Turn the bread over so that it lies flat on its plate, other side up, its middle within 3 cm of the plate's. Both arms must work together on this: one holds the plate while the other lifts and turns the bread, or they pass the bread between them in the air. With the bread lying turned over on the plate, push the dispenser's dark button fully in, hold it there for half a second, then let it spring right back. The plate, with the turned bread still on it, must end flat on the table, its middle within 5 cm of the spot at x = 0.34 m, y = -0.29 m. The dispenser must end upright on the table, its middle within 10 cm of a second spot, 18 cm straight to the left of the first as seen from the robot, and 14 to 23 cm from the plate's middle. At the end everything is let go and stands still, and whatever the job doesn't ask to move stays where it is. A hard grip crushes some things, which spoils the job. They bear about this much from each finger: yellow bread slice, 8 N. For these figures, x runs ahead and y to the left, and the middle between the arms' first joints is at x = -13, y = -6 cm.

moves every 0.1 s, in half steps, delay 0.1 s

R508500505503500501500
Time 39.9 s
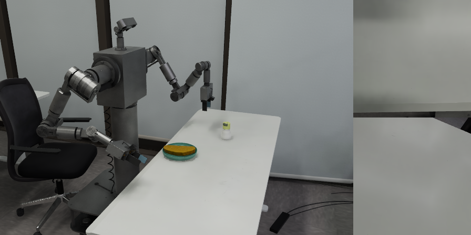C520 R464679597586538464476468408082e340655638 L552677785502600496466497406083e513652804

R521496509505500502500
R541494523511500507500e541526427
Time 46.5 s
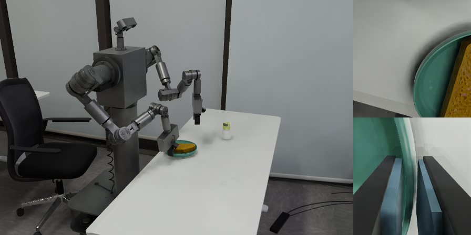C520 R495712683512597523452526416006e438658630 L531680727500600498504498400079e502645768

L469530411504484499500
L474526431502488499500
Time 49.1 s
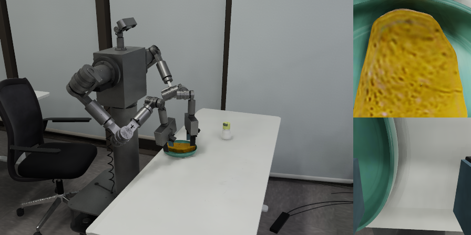C520 R491700677512597522452525416045e441654621 L523704705500600499520500402077e506640766

Re505494490 L499504503
hold
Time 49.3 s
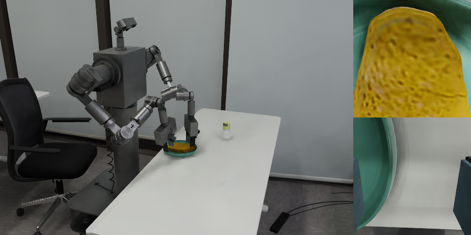C520 R491700677512597522452525416045e441654621 L523705706500600500521500402077e505640766

hold
hold
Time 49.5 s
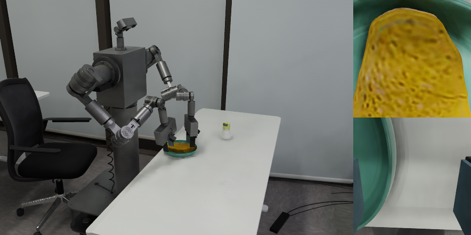C520 R492700677512597522452525416045e441654620 L523705706500600500521500402077e505640766

R501496504505500496500 L497506499
R503490509511500494500 L493512498
R507478519523500487500 L489522498
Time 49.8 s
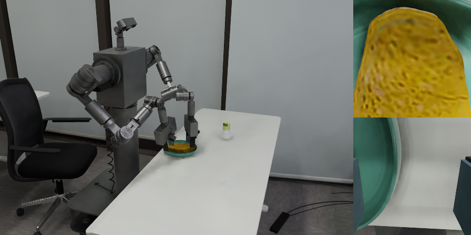C520 R492699678514596524452528417045e440654620 L522706706500600500521500402077e505641766

R510468526532500482500 L487528499500502500500
R507460525540502477500 L489528500
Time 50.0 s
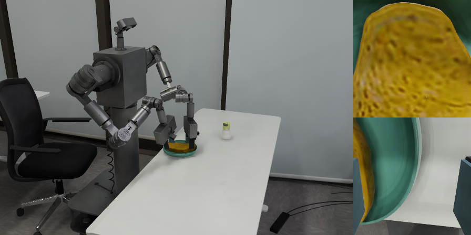C520 R493695681521591537455542421045e435657617 L521709706500600500521500402077e504642766

R506454528549502471500 L494526500
R500452517553500470511 L498520501
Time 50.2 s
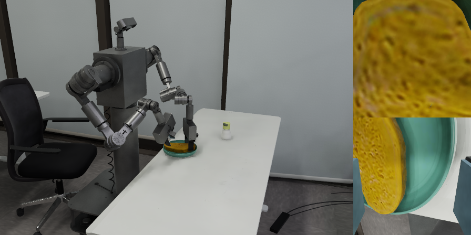C520 R494689685531579553461561431045e427661613 L520712706500600500521500402077e503643766

R495448510555500471511 L501512502
R487450494552502472500 L500506500500500500486
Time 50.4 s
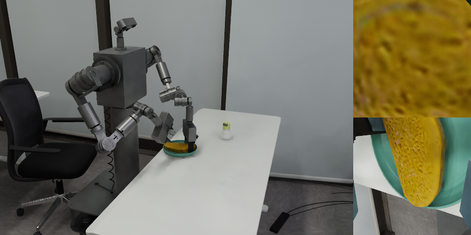C520 R495684687537567564468575442054e419664610 L520713706500600500521500402077e503643766

R481454484550502473500e392522484 L500502500500500500486
R478462476543502478500e408512487 L500500500500500500493
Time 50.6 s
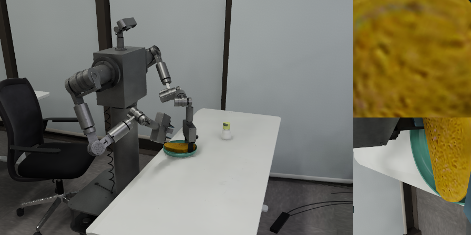C520 R493678686544548576477588458056e408666608 L520714706500600500521500402068e503643766

R480466473536502482500 Le490506497
R484480478523500487500 Le490506497
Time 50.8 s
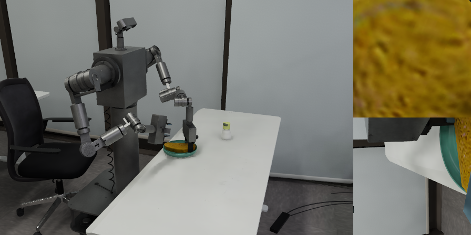C520 R491673684547531582485595473056e399668606 L520714706500600500521500402066e503643766

R489490483514500493500
R495494491508500497500
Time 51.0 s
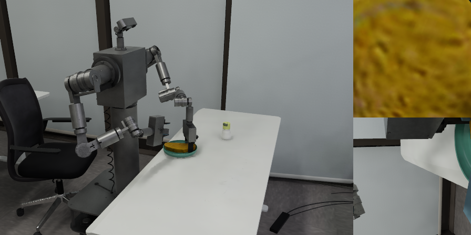C520 R489671682548522585490598481056e394667605 L520714705500600500520500402066e502644766

hold
hold
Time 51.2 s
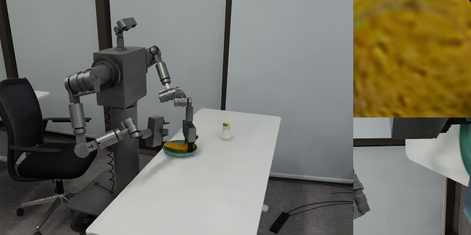C520 R489671682548521585490598482056e393667605 L520714705500600500520500402066e502644766

hold
hold
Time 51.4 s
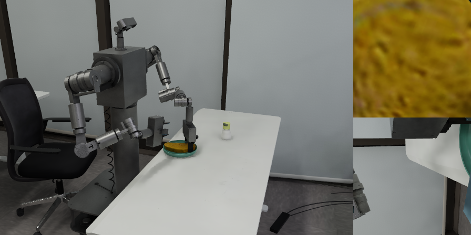C520 R489671682548521585490598482056e393667605 L520714705500600499520499402066e502644766

L500492500
L500486500
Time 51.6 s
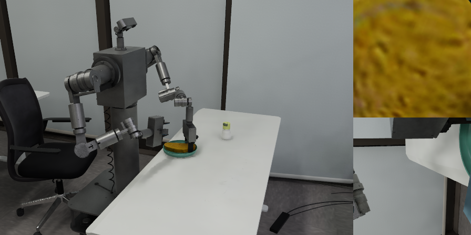C520 R489671682548521585490598482056e393667605 L520713706500600500520500402065e502644766

R501502504 L500472500
R502502506 L500460500500502500500
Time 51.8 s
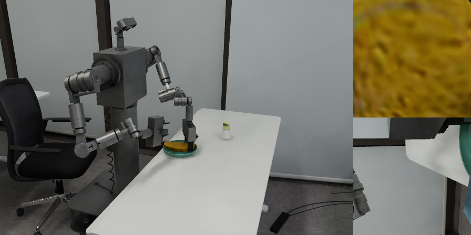C520 R489671682548521585490598482056e393667605 L520712706500600500520500402065e502644766

R506504511 L502446499496508501500
R510506516 L504434499492514501500
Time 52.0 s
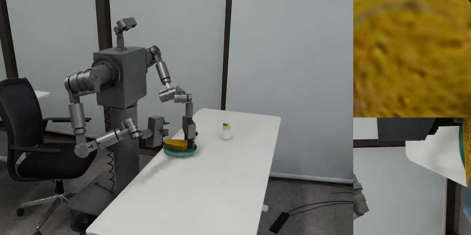C520 R489671682549521585490598482056e394668605 L520707706499600499518499402065e503643766

R514506520 L506432500490518502500
R515506524 L506434500489522504500
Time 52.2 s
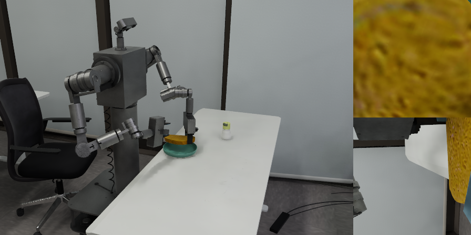C520 R491673684549521585489598482056e395668607 L520698705498600495511495401065e505642767

R514508527 L506442500487526505500
R514508527 L506450500486526503500
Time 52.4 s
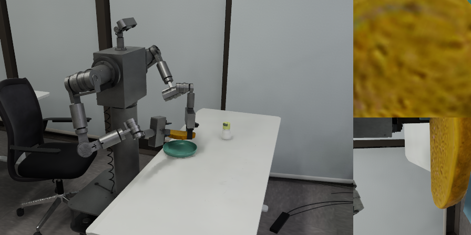C520 R492673687549521585489598482056e397669609 L520691705495599491501491400065e508641769

R515508524 L505458502488526502500
R515506524 L505462502488524502500e534480524
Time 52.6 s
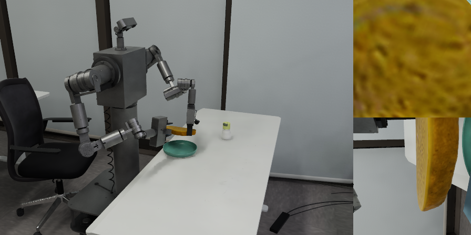C520 R494674689549521585489598482056e398669610 L521688705494599488493487401065e510640770

R511504519 L504470500491518503500e532480522
R507504514499500498500 L507476502492516503500
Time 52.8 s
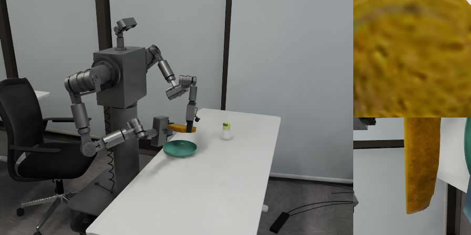C520 R495675691549521585489598482056e399670612 L521684706491598484486483403065e513638773

R505502507 L504486500496508501500
R501500504 L503496501497502499500
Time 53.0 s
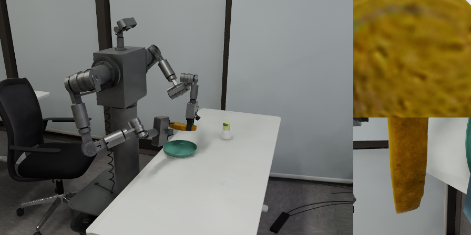C520 R496675692549521585490598482056e400670613 L522682706489598482480480404065e515637774

hold
Le507494502
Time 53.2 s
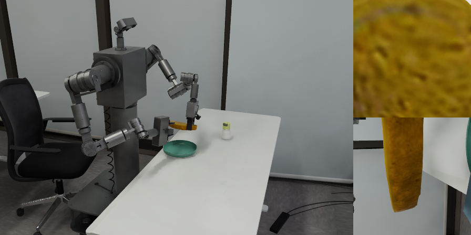C520 R496675693549521585490598482056e400670613 L522681706490598481480480404065e515637774

Le507492502
hold
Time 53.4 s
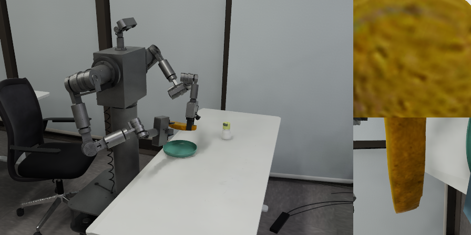C520 R496675693549521585490598482056e400670613 L521682706489598481480479404065e515637775

hold
hold
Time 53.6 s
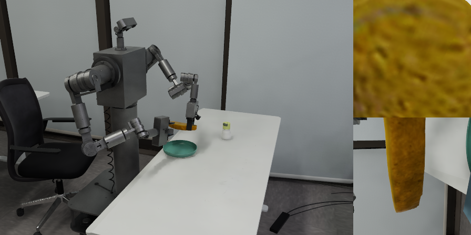C520 R496675693549521585490598482056e400670613 L521682706490598481480480404065e516636775

hold
R505502509
R511504517
R519506534
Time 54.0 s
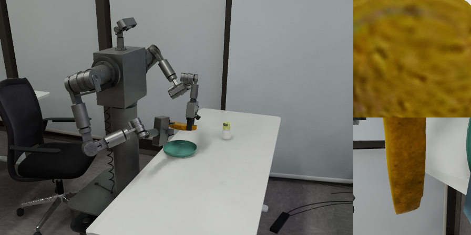C520 R497676694549521585490598482056e401670614 L521682706490598481480480404065e516636775

R527508545
R531508555
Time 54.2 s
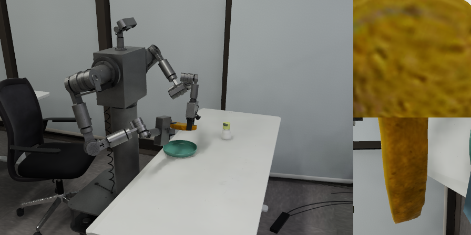C520 R499677698549521585490598482056e404670617 L521682706490598481480480404065e516636775

R532510558
R527508550501500502500
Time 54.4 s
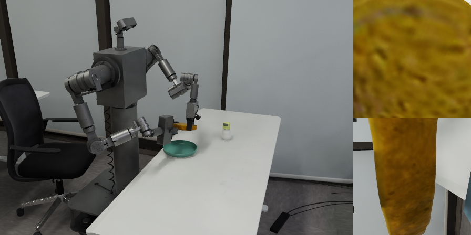C520 R502678703549521585490598482056e407671621 L521682706490598481480480404065e516636775

R523506540
R513502525500500500465
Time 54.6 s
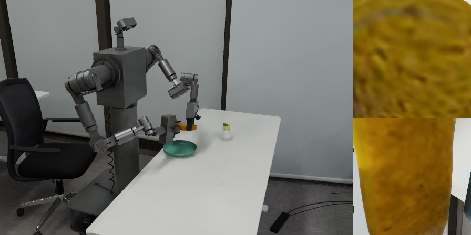C520 R505679708549521585489598482056e410670625 L521682706490598481480480404065e516636775

R507500512500500500465
R503500503500500500479
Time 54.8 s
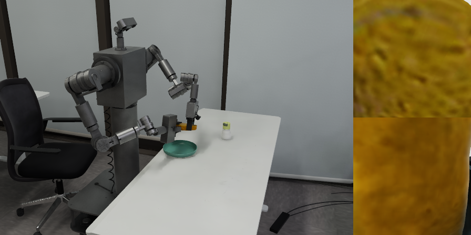C520 R506679710549521584489598482034e412670626 L522682706490598481480480404065e516636775

R500500500500500500494
hold
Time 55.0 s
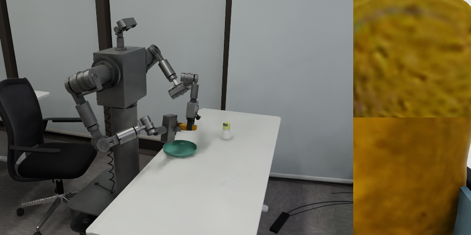C520 R507679711549521584489598482023e412670627 L522682706490598482480480404065e516636775

hold
hold
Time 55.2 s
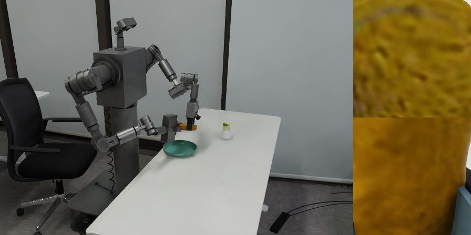C520 R507679711549521584489598482023e412670627 L522682706490598482480480404065e516636775

L500500500500500500517
L500500500500500500517
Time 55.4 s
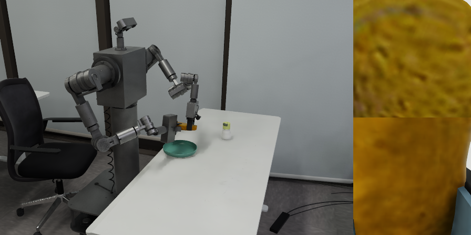C520 R507679711549521584489598482023e412670627 L522682706490598482480480404070e516636775

L500498500500500500507
hold
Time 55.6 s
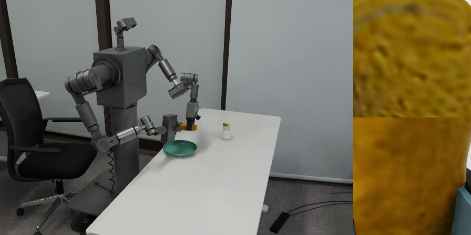C520 R507679711549521584489598482023e412670627 L522682706490598481480480404081e516636775

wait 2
L502498499
L503494501
L506476504
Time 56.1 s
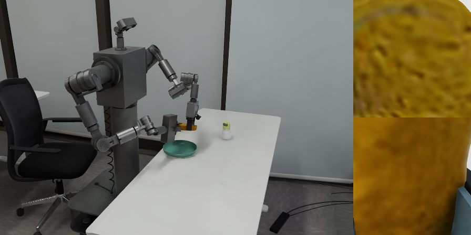C520 R507679711549521584489598482023e412670627 L522681706490598481480480404081e516636775

L511460507
L519448510
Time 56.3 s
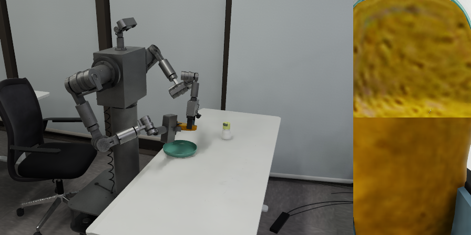C520 R507679711549521584489598482023e412670627 L522678707490598482480480404081e517634775

R500500500501502504500 L524444513501502497500
R501498502509504514500 L531458521499504492500
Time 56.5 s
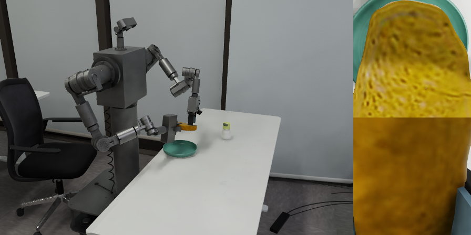C520 R507679710549522584488598482023e412670627 L524673708490598482479480404081e519632775

R501498502515506522500 L536472529497506486500e530482534
R500500500520508537500 L544490539496508482500e529498549
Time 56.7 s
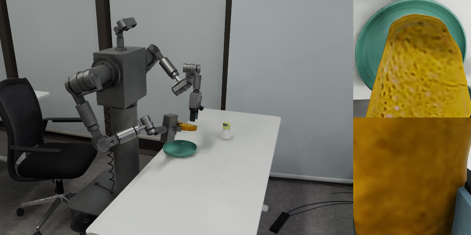C520 R507679711549521584483597486023e412670628 L528668710493598481477480405081e521629777

R500500500525512546500 L553502546496510478500
R500500500534516558500 L559510557495512474500
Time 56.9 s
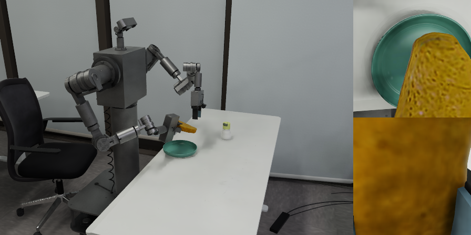C520 R507679711549522584467594495023e411671629 L533667714500598480472480406081e524629782

R498500501539516566500e493502515 L563512562494514472500
R500498500544518573500e495502517 L568514569495516470500e500540577
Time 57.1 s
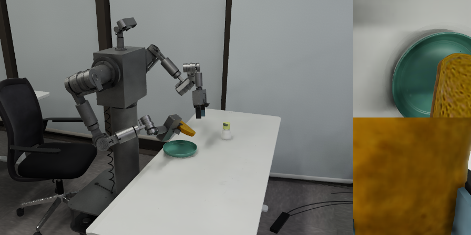C520 R507679711549521584441580514023e411671632 L541669722511597476464482409081e526633791

R500500500547522581500 L574512573495516468500e492546582
R501502502551524588500 L572514574493514469500
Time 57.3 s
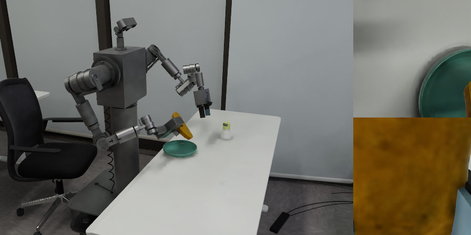C520 R507679711549522584426561527023e410671634 L547670727519595474457484411081e526636798

R501500502553524591500 L572514574495516468500
R503506497550526595500e501500519 L569514571495516470485
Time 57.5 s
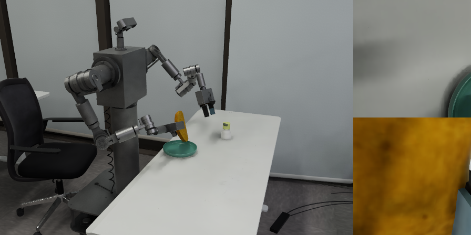C520 R507679711549522584414526544023e409672638 L555671735529591470450487414081e525639808

R505512496549528597500e504498511 L566512569496514472485e474528593
R504520494542530596500 L559510561495512474492e470526581
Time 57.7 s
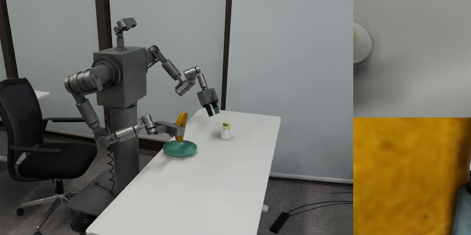C520 R507681710549525583420474555023e409672641 L564672743539585465442493419069e523642821

R505524492535534596500 L552512553494510479500
R510526492531536591500 L540510545498508482500
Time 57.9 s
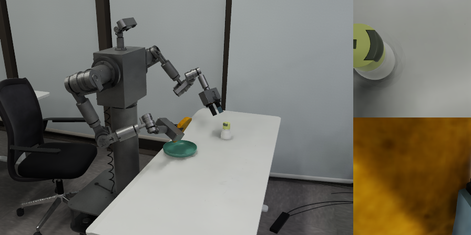C520 R507683710549531581436449558023e410671643 L568672747543582462439495421068e521644827

R510528492527538586500e516492522 L533508537499506485500
R509530490519538576500e517492511 L519506523499504492500
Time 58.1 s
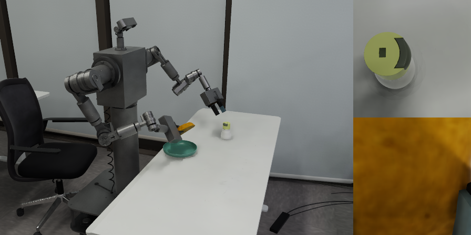C520 R508686709549538579467425557023e411670648 L573673752547578460437498423067e519644834

R508534488512536566500 L509504514
R509530490507534555500 L504502505
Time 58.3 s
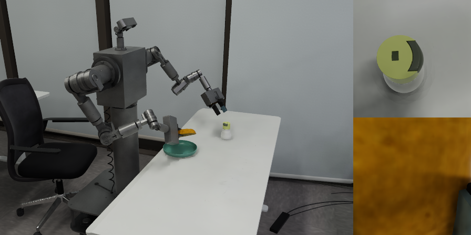C520 R509691707547550573504416554023e413669650 L574674754549577459436499423067e518644837

R509526490502530546500
R507522491499522532500e523494487
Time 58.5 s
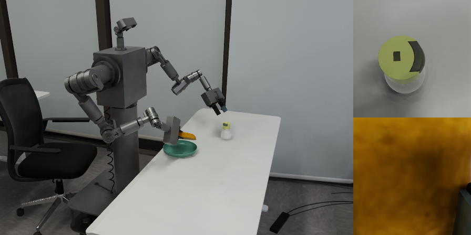C520 R510694706546557568525418552023e416668652 L574674754549577459436499423067e518644837

R506520493495514521500e520498473
R504518492492508514500
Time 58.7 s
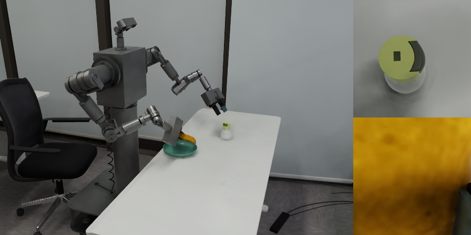C520 R511695705545560566532420551023e417668652 L574674754549577459436499423067e518644837

R502508495496504506500
Re506500481
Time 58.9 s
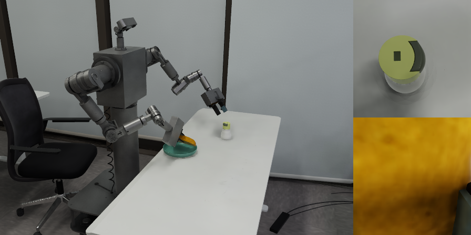C520 R511697704544564563536423552023e419667650 L575674754549577459436499423067e518644837

Re505502479
R500504496
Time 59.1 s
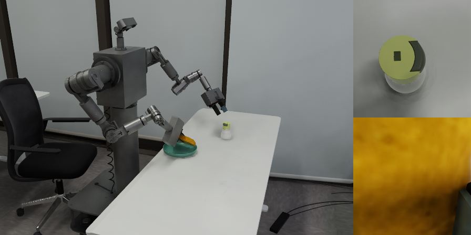C520 R511697704544565563537424553023e419668649 L575674754549577459436499423067e518644837

hold
hold
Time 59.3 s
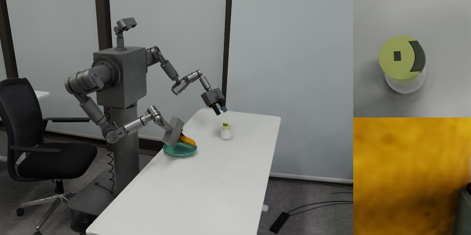C520 R511697705544564563537424553023e419668648 L575674754549577459436499423067e518644837

hold
R500504500 L506504498
R502506499 L509508497
R501512497e505502468 L516518492499498498500
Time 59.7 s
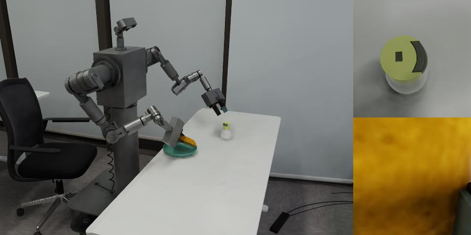C520 R511697705544564563537423552023e419668647 L576675754549577459436500423067e517644837

R501516497497500499500e506502459 L524526489499496498500
R500524494 L526534488
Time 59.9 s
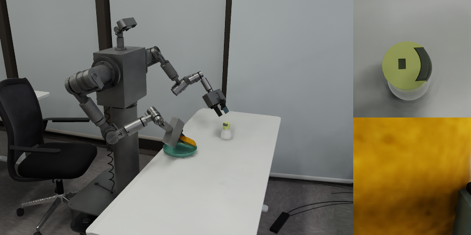C520 R511698705544564563537423552023e420668645 L578676753550576459437500423067e517645836

R501524497 L527536486500496500500
R500522500e504500471 L524538489
